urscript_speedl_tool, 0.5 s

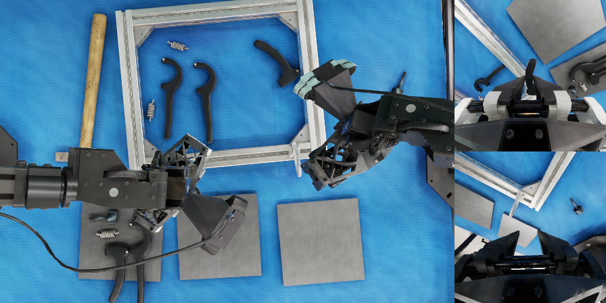R 182 720 0, -8 96 -25, 84 20 50, 40. L -72 752 -30, 8 100 1, -55 6 -83, 16. Camera 836, 1 100 3, 100 -1 0

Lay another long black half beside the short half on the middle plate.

speedl(in_tool([0.117, -0.021, -0.023, -0.03, -0.09, 0.30]), a=5) # right
rq_move(94) # right
speedl(in_tool([0.008, 0.059, -0.003, 0.04, 0.00, 0.39]), a=5) # left
rq_move(255) # left
